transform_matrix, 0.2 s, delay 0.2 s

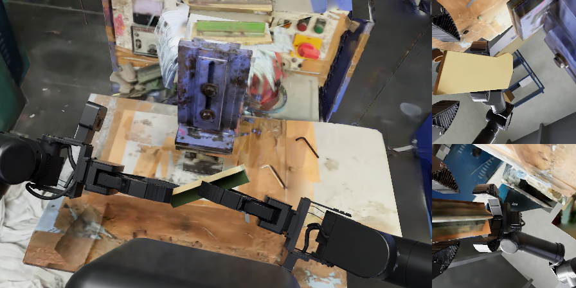R 399 24 174, 17 98 10, -57 1 82, 67. L 382 77 163, -7 -100 -3, -57 1 82, 81. Camera -6 -10 841, 60 3 -80, 15 -99 7
right matrix: -0.806 -0.567 0.169 0.399 0.196 0.015 0.981 0.024 -0.558 0.824 0.099 0.174; gripper: 0.067
left matrix: 0.816 -0.574 -0.067 0.382 -0.073 0.013 -0.997 0.077 0.573 0.819 -0.032 0.163; gripper: 0.081

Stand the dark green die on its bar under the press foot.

right matrix: -0.806 -0.567 0.170 0.399 0.196 0.014 0.980 0.024 -0.558 0.824 0.100 0.174; gripper: 0.052
left matrix: 0.818 -0.570 -0.074 0.381 -0.078 0.018 -0.997 0.073 0.569 0.821 -0.030 0.163; gripper: 0.045
